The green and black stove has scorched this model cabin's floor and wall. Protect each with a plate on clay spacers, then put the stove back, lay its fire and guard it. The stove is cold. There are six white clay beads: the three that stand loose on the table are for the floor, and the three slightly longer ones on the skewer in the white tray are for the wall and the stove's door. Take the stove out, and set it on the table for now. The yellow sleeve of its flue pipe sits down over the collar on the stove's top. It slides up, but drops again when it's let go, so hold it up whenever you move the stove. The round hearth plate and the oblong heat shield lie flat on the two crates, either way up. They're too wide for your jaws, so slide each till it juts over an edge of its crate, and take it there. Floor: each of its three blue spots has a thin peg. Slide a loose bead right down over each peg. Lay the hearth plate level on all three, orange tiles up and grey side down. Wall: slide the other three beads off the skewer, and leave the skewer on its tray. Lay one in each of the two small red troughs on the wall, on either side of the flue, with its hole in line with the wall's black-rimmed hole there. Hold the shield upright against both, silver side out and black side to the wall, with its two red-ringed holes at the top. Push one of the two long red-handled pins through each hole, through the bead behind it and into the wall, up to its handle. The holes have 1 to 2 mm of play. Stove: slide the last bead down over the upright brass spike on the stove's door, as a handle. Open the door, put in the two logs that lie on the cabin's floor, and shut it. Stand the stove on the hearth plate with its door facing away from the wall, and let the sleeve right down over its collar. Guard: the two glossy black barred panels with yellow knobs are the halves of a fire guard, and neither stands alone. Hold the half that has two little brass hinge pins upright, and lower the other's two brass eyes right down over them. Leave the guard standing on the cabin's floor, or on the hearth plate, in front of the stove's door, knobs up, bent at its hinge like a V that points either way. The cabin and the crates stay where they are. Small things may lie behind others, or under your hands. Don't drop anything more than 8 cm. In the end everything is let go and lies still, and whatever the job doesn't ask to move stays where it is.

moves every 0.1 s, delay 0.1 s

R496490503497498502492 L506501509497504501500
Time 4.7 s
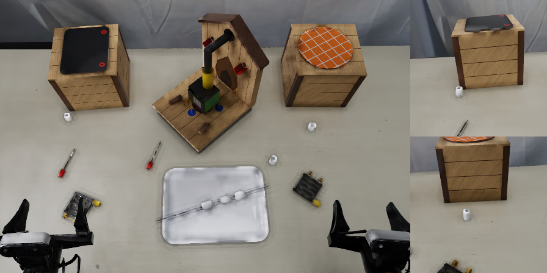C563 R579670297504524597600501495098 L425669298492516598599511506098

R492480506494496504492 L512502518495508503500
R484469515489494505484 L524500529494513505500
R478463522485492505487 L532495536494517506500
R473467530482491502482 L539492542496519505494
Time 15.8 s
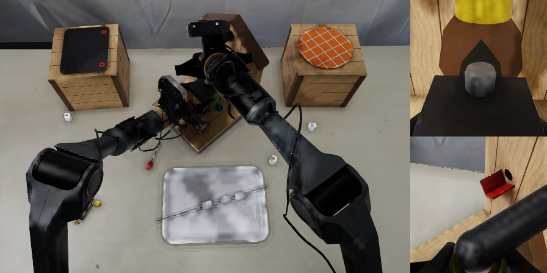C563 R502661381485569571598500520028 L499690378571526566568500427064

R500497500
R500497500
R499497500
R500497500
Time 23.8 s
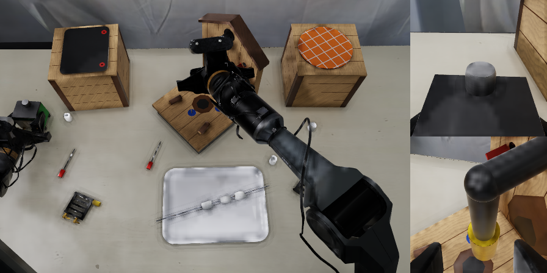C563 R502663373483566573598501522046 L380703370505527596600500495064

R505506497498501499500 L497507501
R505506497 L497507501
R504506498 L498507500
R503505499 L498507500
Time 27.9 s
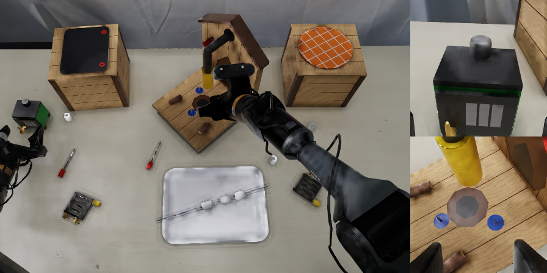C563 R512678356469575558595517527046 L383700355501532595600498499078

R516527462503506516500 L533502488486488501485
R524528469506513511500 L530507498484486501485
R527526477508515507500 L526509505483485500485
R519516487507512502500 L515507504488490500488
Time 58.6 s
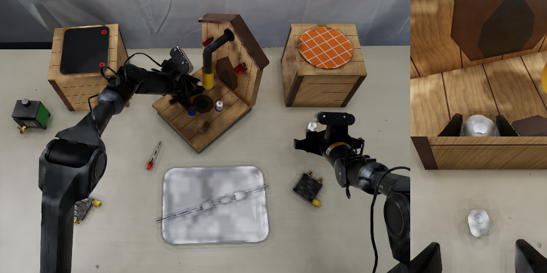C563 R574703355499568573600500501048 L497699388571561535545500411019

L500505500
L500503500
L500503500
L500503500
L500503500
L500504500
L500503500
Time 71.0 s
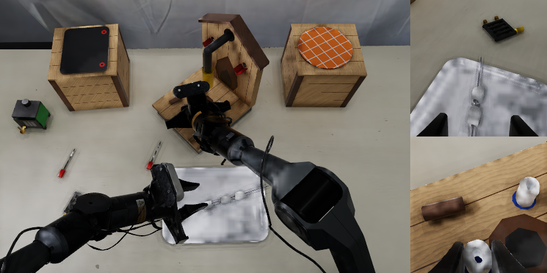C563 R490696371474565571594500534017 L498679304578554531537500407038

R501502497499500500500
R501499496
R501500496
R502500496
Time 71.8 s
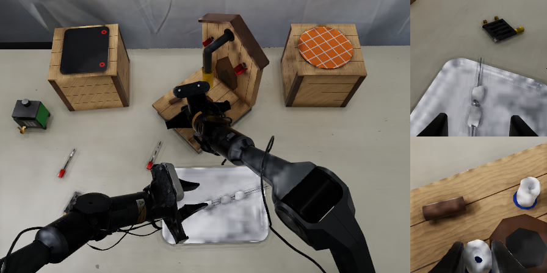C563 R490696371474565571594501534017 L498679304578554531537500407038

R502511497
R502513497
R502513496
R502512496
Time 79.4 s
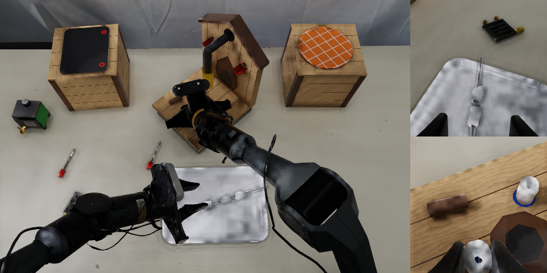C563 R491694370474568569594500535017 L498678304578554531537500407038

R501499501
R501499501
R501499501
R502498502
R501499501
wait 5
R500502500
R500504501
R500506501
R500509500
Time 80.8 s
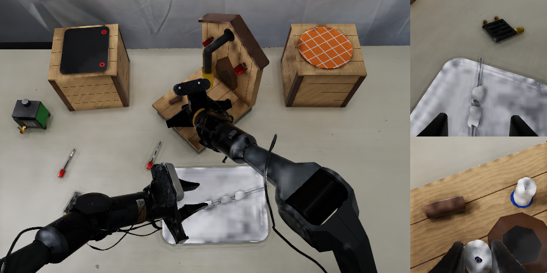C563 R491694370474567569594500534017 L498678304578554531537500407038

R499511500
R499514499
R500519498
R500522498
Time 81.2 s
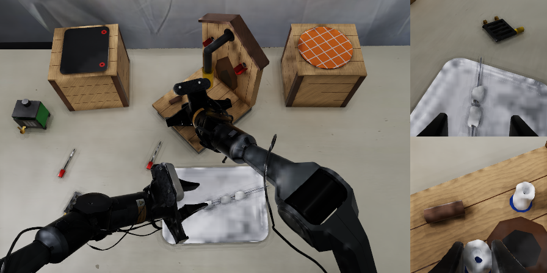C563 R491694371474566571594501534017 L498678304578554531537500407038

R500524497
R500525497
R500521497
R500520496498499498500
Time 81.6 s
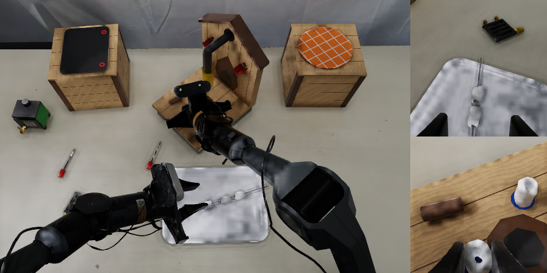C563 R490696371474565571594501534017 L498678304578554531537500407038

R501519497497499498500
R501519497497499498500
R501519497497499498500
R501519497497499498500
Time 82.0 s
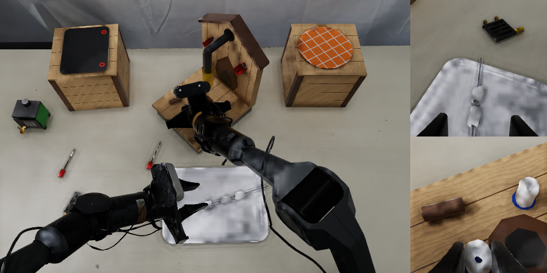C563 R490696371474565571594501534017 L498678304578554531537500407038

R501519497497499498500
R501519497497499498500
R501519497497499498500
R501519497497499498500
R501518497497499498500
R501517497497500498500
R502516497
R502516497
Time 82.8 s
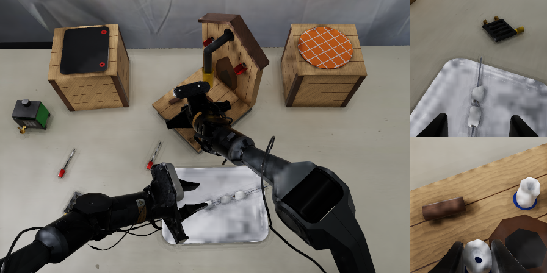C563 R490696371473565571594501535017 L498678304578554531537500407038

R502516497
R502516497
R502516497
R502516497
R502516497
R501516497
R502516497
R502516497
R502511497498500499500
R502507497
R502503496499500500500
R502500496
R502501496
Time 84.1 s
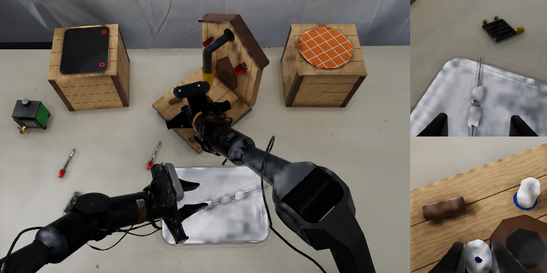C563 R490696371473565571594501535017 L498678304578554531537500407038

R502501496
R502503497
R502506497
R502508497
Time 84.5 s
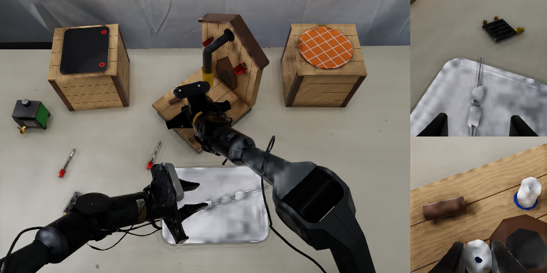C563 R490696371473565571594501535017 L498678304578554531537500407038

R502510497
R502512497
R502513497
R502513497
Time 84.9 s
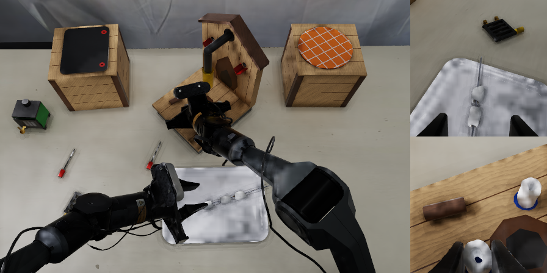C563 R490696371473564572594501535017 L498678304578554531537500407038

R502513497
R502513496
R502513496
R502513497
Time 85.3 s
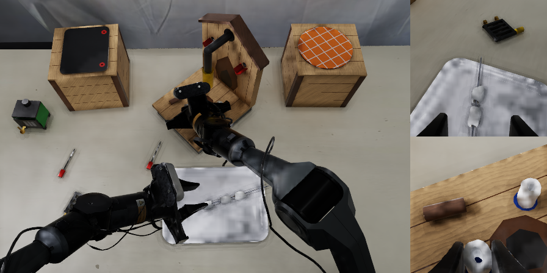C563 R490696371473564572594501535017 L498678304578554531537500407038

R502513497
R502513497
R502513497
R502513496
R502513497
R502513497
R502513496
R502513496
R502513496
R502513497
R502508497499500499500
R502503498
R501498498
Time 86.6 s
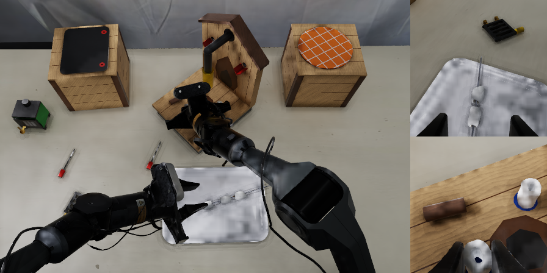C563 R490696371473564572594501535017 L498678304578554531537500407038

R501493499
R501489500500501500500
R501486501
R500484502
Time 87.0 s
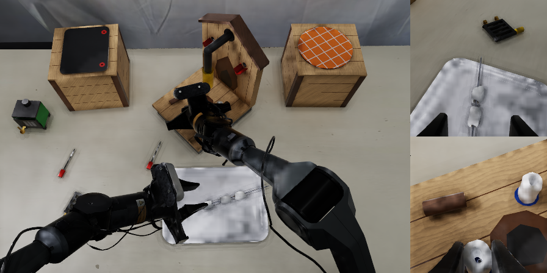C563 R490697370473566570594501535017 L498678304578554531537500407038

R500484502
R500484502
R500484502
R500484502
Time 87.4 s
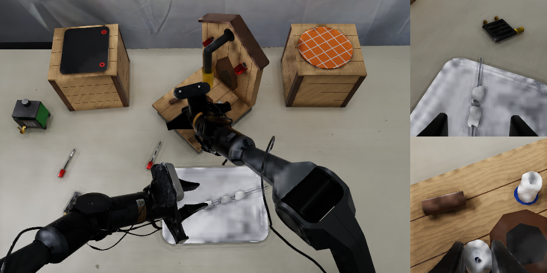C563 R490697370473566570594501535017 L498678304578554531537500407038

R500484502
R500484502
R500484502
R500485502
R499488501
R499491501
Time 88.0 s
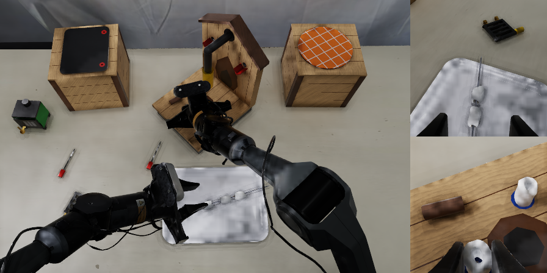C563 R491695371474566571594501534017 L498678304578554531537500407038

R499492501
R499492501
R499492501
R499492501
R499492500
R499493500
R500494500
R499495500
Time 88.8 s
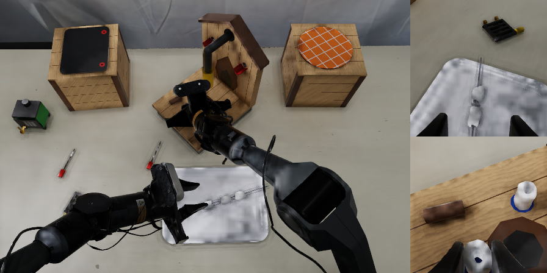C563 R490694371474565571594501534017 L498678304578554531537500407038

R499495500
R499495500
R499495500
R499495500
R499495500
R499495500
R499496500
R499496500
R499496500
R499496500
R501497497499500499500
R502498494497500498500
R501499494497499498500
R500499496
R499499498
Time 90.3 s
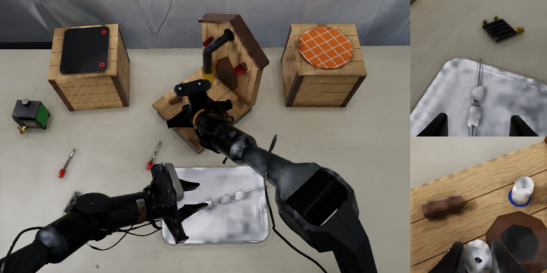C563 R491694370475568569594500534017 L498678304578554531537500407038

hold
R500498500
R499498500
R499498500
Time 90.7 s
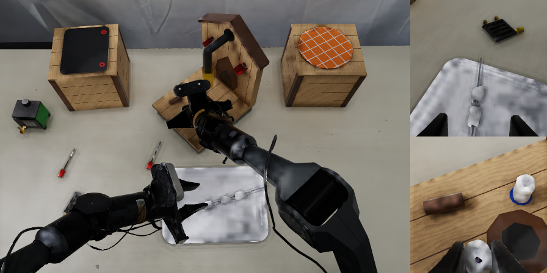C563 R491694369475568569594500535017 L498678304578554531537500407038

R499498500
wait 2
R500501499
R500504499
R500506499
R500509499
R499512499
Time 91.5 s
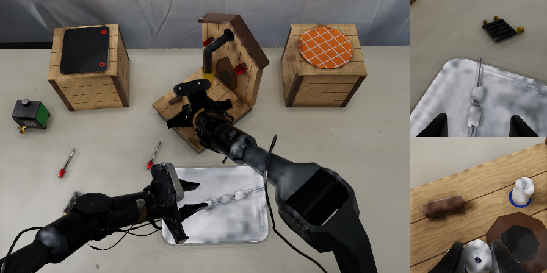C563 R491694370475567570594499534017 L498678304578554531537500407038

R499514498
R499519498
R499522498
R498524498
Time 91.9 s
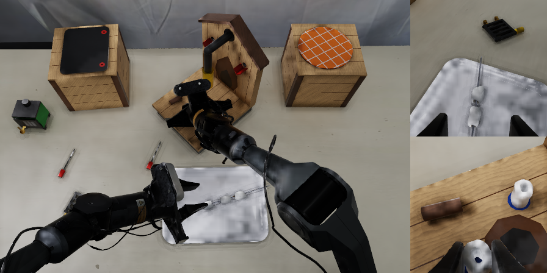C563 R491695371475566571594500534017 L498678304579554531537500407038

R498524498
R499520497
R501518498
R502517498
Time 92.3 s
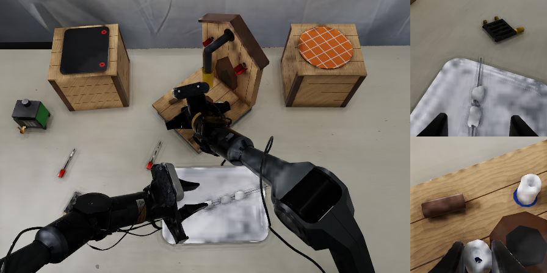C563 R490697371474566571594500534017 L498678304579554531537500407038

R502517498
R502517498
R502517498
R502516498
R502517498
R502517498
R502516498
R502516498
R502517498
R502517498
R502511498
R501505499498500499500
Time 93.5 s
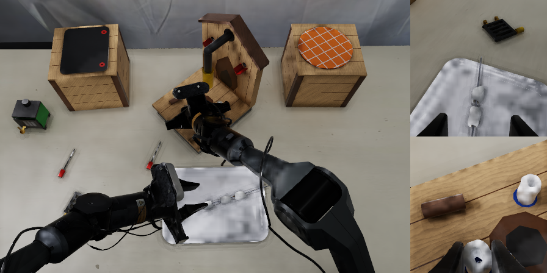C563 R490697371474566571594500534017 L498678304579554531537500407038

R501500499499500500500
R501494500
R500489501
R500485502501500500500
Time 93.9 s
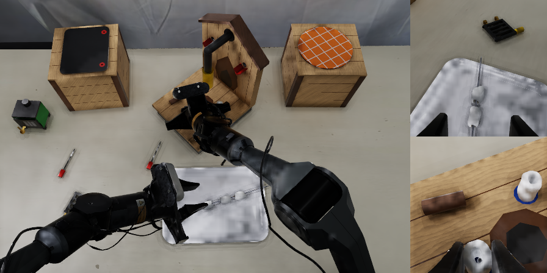C563 R490696370474567570594500534017 L498678304579554531537500407038

R501488502
R502494501
R502499501
R502501501
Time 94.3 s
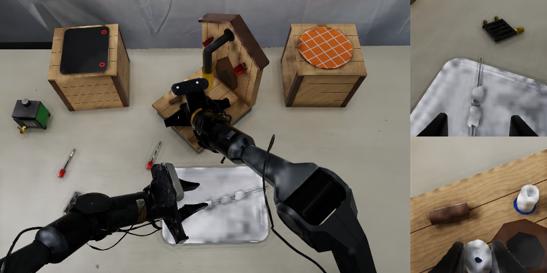C563 R490693371474566571594500534017 L498678304579554531537500407038

R502501501
R502501501
R502501501
R502501501
R502501501
R502501501
R502501501
R502501501
R502501501
R502502501499500500500
R503503501498500499500
R502502501
R502502501
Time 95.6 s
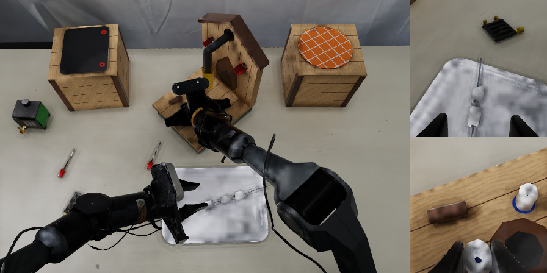C563 R490693371474567570594500535017 L498678304579554531537500407038

R501502500
R501502500
R501503500
R501502500
R501502500
R501503500
R501502500
R501502500
R501502500
R501503500
R501503500
R501505500
R501507500
R501508500
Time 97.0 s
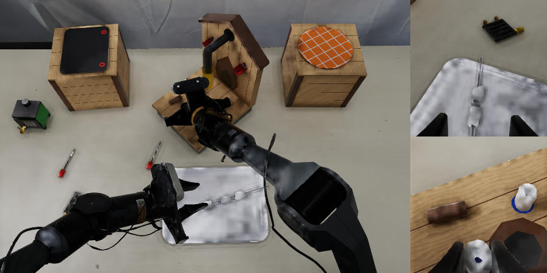C563 R490693371474567570594500535017 L498678304579554531537500407038

R501510500
R500513500
R500515499
R500516499
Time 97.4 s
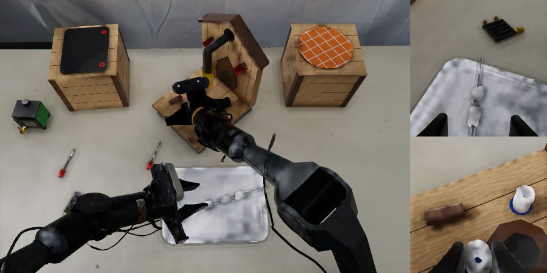C563 R491694371475566570594500534017 L498678304579554531537500407038

R500516498
R500518497
R500521496
R500522495
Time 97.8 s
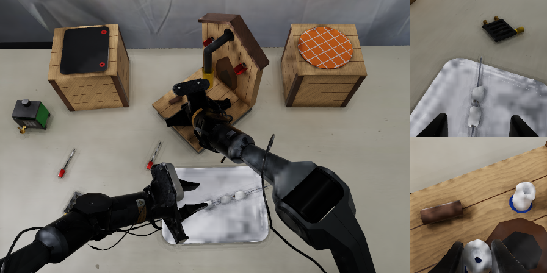C563 R491695371475566571594500534017 L498678304579554531537500407038

R500523495
R500523494497499499500
R500522494496499499500
R501522493496499498500
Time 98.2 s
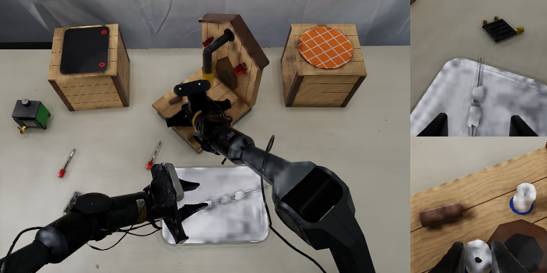C563 R490695372474564572594501533017 L498678304579554531537500407038

R501522493496499498500
R501522493496499498500
R501522493496499498500
R501522494496499498500
R501522493496499498500
R501522493496499498500
R501522493496499498500
R501522493496499498500
R501522493496499498500
R501521494496499498500
R501519494497499498500
R501518494497499498500
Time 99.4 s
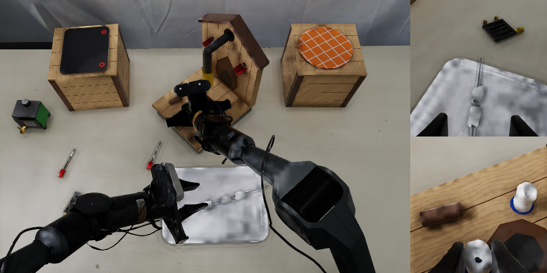C563 R490696372474564572594501534017 L498678304579554531537500407038

R501518494497499498500
R501518494497500498500
R501518494496500498500
R502518495496500498500
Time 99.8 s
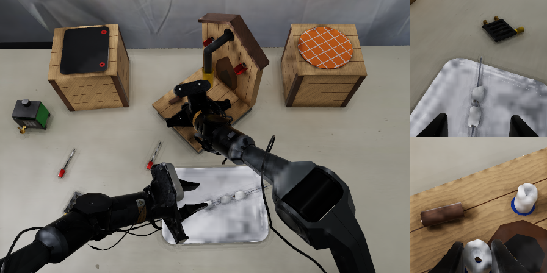C563 R490696372473564572594501534017 L498678304579554531537500407038

R502518495497500498500
R502518495497500498500
R502518495497500498500
R503518495497500498500
